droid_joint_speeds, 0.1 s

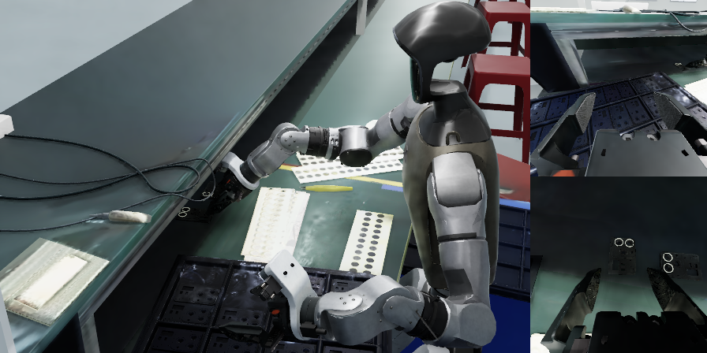R joints -50 -29 11 25 50 53 -23, 427 -178 37, 71 -3 -70, -3 -100 1, 65. L joints -1 42 42 -18 -27 45 -51, 295 280 151, 88 -36 -31, -37 -93 1, 82. Camera 176 995 764, 10 -87 -49, -99 -12 0

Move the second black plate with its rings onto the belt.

[0.60, 0.04, -0.28, -1.06, 0.41, 0.37, -0.63, 0.21, 0.00, 0.00, 0.00, 0.00, 0.00, 0.00, 0.00, 0.00]
